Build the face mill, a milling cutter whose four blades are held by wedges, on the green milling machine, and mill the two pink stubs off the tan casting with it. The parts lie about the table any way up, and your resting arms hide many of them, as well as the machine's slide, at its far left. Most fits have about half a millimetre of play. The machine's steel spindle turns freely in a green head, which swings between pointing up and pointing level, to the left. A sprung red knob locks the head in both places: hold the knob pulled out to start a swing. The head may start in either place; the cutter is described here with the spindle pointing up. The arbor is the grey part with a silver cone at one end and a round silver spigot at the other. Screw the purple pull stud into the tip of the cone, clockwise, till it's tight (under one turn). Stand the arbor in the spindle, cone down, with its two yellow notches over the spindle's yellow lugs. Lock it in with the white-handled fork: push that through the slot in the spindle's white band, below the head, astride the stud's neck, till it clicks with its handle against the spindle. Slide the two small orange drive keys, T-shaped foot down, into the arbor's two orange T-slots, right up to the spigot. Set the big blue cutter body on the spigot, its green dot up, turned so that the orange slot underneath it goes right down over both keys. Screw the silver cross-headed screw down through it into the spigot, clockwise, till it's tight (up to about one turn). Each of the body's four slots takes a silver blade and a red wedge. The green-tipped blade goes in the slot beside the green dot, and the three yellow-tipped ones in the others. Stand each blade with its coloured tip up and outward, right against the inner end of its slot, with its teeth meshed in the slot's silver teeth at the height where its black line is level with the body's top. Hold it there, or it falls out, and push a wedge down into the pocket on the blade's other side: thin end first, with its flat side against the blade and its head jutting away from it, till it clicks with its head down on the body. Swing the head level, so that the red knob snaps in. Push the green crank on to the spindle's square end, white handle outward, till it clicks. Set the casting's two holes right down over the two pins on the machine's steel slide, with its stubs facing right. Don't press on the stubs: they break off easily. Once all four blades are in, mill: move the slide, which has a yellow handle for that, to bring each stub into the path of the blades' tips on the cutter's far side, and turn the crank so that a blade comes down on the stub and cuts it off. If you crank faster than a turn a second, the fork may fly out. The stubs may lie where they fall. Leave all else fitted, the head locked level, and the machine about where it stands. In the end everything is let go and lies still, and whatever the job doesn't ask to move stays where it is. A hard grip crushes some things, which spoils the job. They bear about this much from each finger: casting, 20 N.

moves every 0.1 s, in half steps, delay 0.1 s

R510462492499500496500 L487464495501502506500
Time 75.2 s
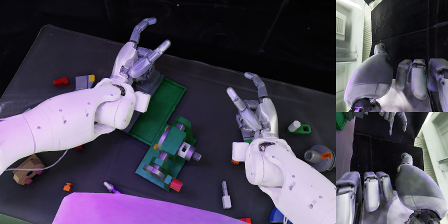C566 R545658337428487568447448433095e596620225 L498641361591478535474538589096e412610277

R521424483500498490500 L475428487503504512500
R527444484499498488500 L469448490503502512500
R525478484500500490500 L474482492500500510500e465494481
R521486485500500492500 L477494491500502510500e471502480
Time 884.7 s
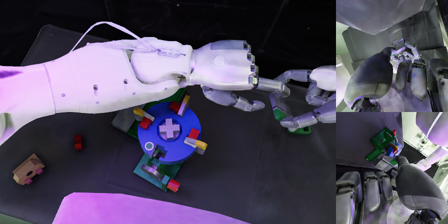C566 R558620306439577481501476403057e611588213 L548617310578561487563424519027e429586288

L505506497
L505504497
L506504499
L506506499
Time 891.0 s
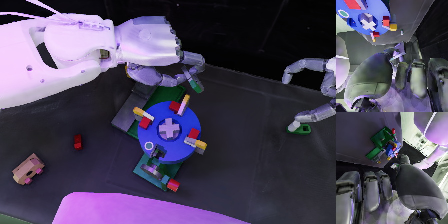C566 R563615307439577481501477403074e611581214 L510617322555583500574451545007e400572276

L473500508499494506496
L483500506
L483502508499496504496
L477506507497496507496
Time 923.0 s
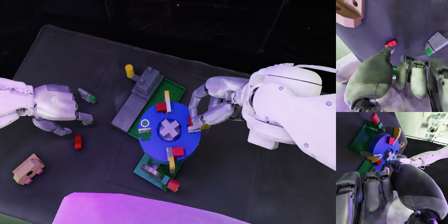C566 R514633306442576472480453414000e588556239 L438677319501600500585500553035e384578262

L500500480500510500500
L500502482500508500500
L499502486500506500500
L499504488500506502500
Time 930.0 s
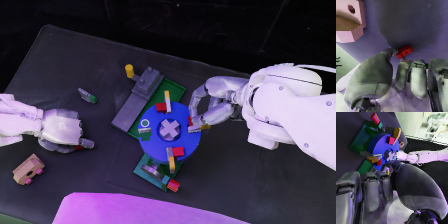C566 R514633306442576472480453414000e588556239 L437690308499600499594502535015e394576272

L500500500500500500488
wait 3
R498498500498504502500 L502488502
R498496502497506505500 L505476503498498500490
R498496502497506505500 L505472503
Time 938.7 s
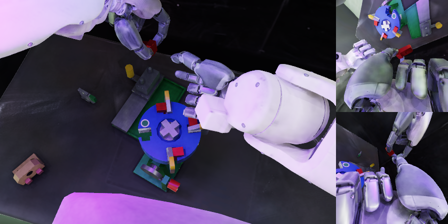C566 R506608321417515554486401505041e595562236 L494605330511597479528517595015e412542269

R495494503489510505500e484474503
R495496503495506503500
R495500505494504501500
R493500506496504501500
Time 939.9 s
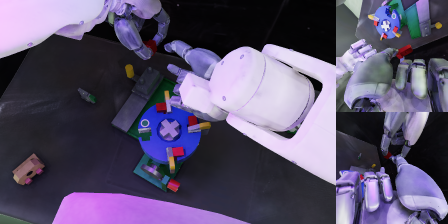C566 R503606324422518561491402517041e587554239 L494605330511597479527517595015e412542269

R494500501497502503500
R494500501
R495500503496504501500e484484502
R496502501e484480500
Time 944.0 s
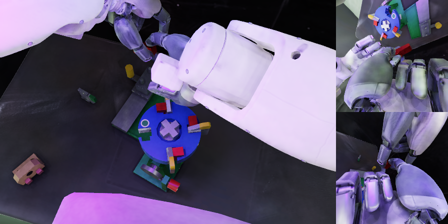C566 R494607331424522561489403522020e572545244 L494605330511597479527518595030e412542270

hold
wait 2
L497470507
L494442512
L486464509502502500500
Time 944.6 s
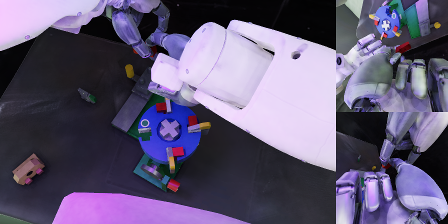C566 R494607331424522561489403522020e572545244 L493601331511597479527518595032e412542269

L477496507502504502500
L473504506502504502500
L473502506504504501500
L473504508502506502500e475518499
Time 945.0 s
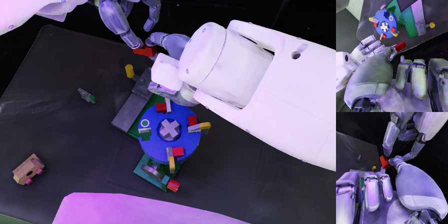C566 R494607331424522561489403522020e572545244 L488599333510598481530516594032e409542268

L475504508502506500500e478520501
L473506506502504500500
L477504505502504502500
L477504505502504502496
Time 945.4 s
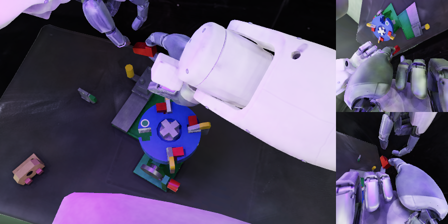C566 R494607331424522561489403522020e572545244 L483599335508598482533514593032e405544267

L475508506502504502500
L475508506502504500500
L475508508502504500500
L475508508502504502500
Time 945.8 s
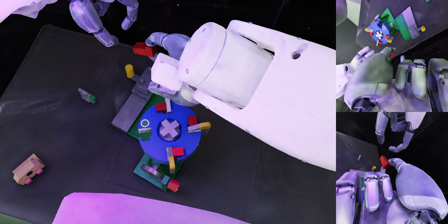C566 R494607331424522561489403522020e572545244 L477601336507598484536513592030e402546266

L475508506504506501500
L475508506504506501500e481520498
L479506505e484518500
L480514504500502500500
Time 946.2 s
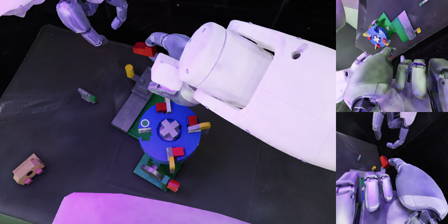C566 R494607331424522561489403522020e572545244 L472603338505599486539510591030e399549265

L482520504502504500500
L480520504
L480520504500504502500
L483520506
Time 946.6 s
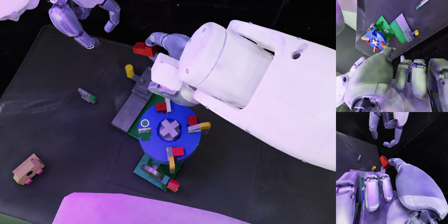C566 R494607331424522561489403522020e572545244 L468606339505599487541510591030e396551265

L483520506502504500500
L480520504
L484518502502502500500
L488520503
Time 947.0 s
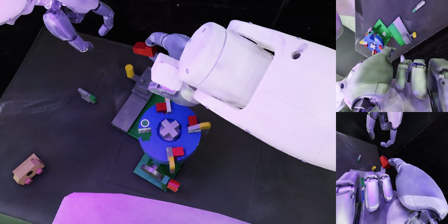C566 R494607331424522561489403522020e572545244 L464610340504599488543509590030e395552265

L488524503500502502500
L486526503500504502500
L488524503
L488524503502502500500
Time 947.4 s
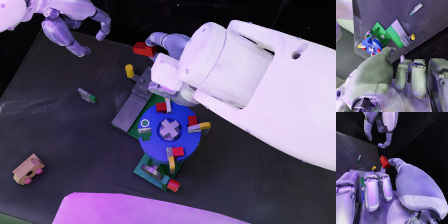C566 R494607331424522561489403522020e572545244 L461615341503599489545508589030e394554265

L488526503
L486526501500502500500
L488522503
L490522502502502502500
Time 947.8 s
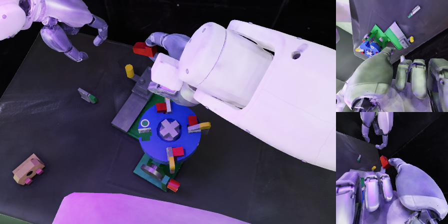C566 R494607331424522561489403522020e572545244 L459621341503599490546507588030e393556265

L490526502
L490526502
L490526502500502500500
L488526503
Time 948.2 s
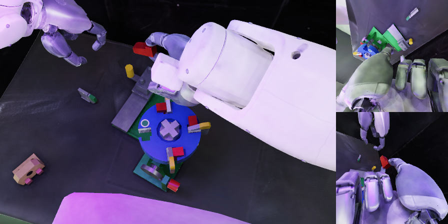C566 R494607331424522561489403522020e572545244 L457626342503600492547506588030e392558265

L490526502500502500500
L490526502502502500500
L490524500
L490524500500502502500
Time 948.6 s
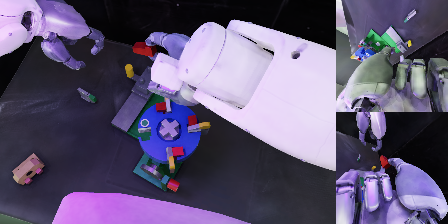C566 R494607331424522561489403522020e572545244 L455631342503600493548505587030e392560266

L490526502
L490526502500502500500
L490526502502504500500
L490526502
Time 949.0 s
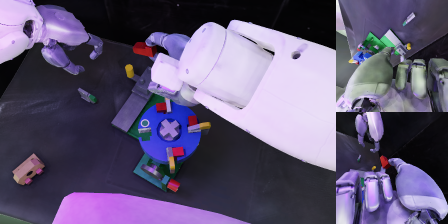C566 R494607331424522561489403522020e572545244 L453637343502600493550505587030e392561267

L490526502
L490526500
L492524500500502502500
L492524502
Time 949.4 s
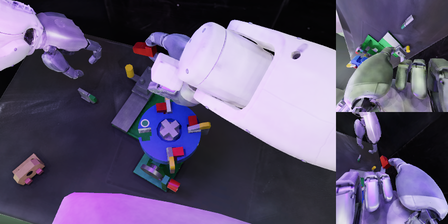C566 R494607331424522561489403522020e572545244 L450642344502600494551504586030e392563267

L490526502500504500500
L490526500
L490526500502502502500
L490526502
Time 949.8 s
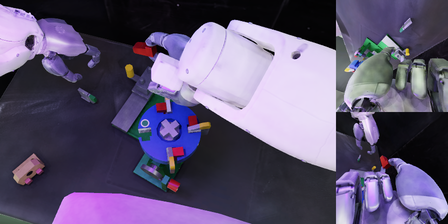C566 R494607331424522561489403522020e572545244 L448647344501600495552504585030e393565269

L490526502
L490528502500502500500
L490524502
L492524500500502500500
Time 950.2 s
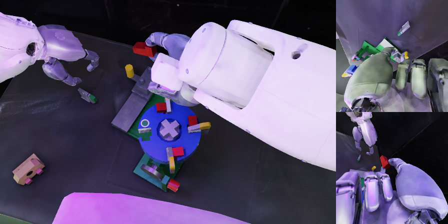C566 R494607331424522561489403522020e572545244 L446653345501600496553503585030e393567270

L492526502502502502500
L490526502
L490526502500502500500
L492526500
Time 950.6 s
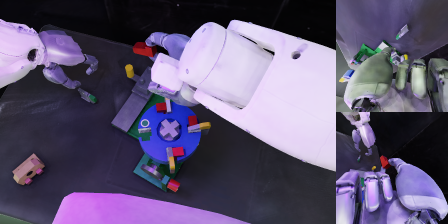C566 R494607331424522561489403522020e572545244 L444658345501600497554503584030e394569271

L492526500500504502500
L490526502
L492524502
L494522499
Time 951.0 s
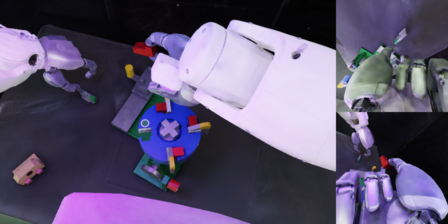C566 R494607331424522561489403522020e572545244 L442663346500600497555503583030e396571273

L496520499500502500500
L498520500
L498518500
L498514498
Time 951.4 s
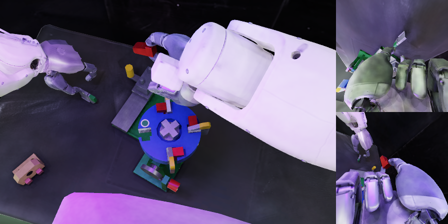C566 R494607331424522561489403522020e572545244 L441668346500600497556503583030e397573274

L498514498
L498512500
L498510500502502500500
L498510500
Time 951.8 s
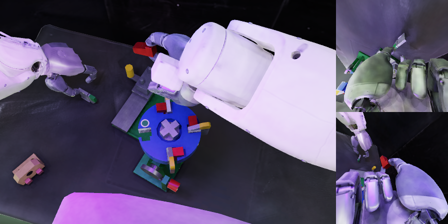C566 R494607331424522561489403522020e572545244 L441670346500600498556502583030e397575274

L498510498
L500508498
L498508500
L498508500
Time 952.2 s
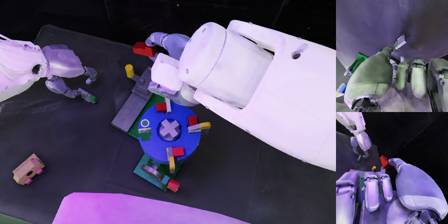C566 R494607331424522561489403522020e572545244 L440672346500600498557502582030e398575275

L500506500
L500506500
L500508500
L500508500
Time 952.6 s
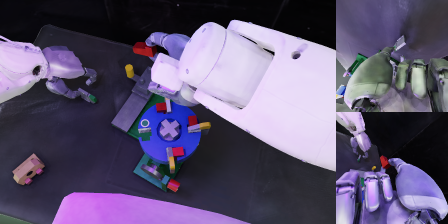C566 R494607331424522561489403522020e572545244 L440674346500600498557502582030e398576275

L500506500
L498506500
L498508500
L500506500
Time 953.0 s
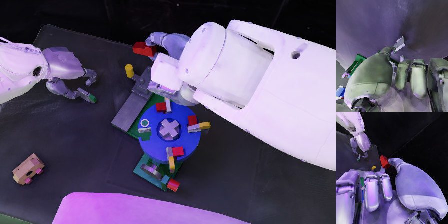C566 R494607331424522561489403522020e572545244 L439675346500600498556502583030e398577276

hold
hold
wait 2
L502508500500498500500
L502514500500496500500
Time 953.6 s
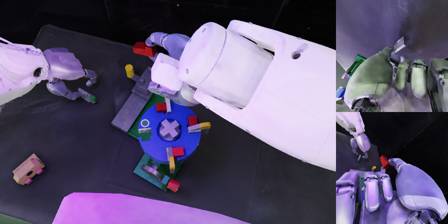C566 R494607331424522561489403522020e572545244 L439676346500600498556502583030e399578276

L500512502500494502500
L500510502
L502512500502496500500
L500508502
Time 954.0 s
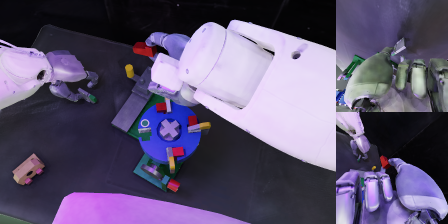C566 R494607331424522561489403522020e572545244 L440678346499600499554502584030e400579276

L500506500
L500508500
L500508500
L500506500
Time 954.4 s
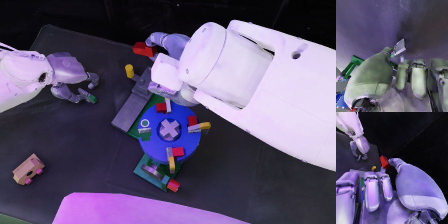C566 R494607331424522561489403522020e572545244 L440680346500600499553501585030e400580277

L500506500
L498508502
L498508502
L500508500
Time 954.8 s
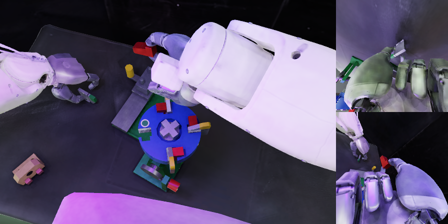C566 R494607331424522561489403522019e572545244 L440682347499600499553501585030e400581277

L502506500
L502504498
L500506500
L498508500
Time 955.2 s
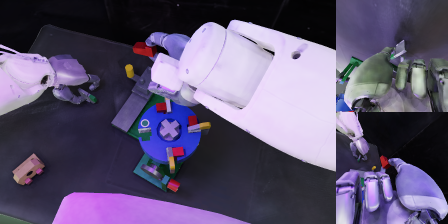C566 R494607331424522561489403522019e572545244 L440683347500600499553501585030e401581277

L500506500
L500502500500498500471
L500500500500498500471
hold
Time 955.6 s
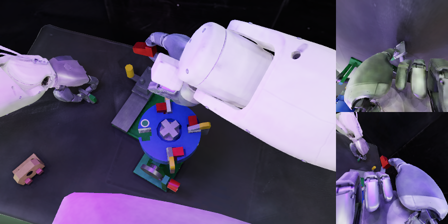C566 R494607331424522561489403522019e572545244 L440684346500600499552501585007e401582277

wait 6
R510500506505500503490 L502488498500500498496
R519502510509502504490 L503476497499500496496
R523504511509502504490 L501472496499498496496
R523504511509502504490 L503472493499498496496
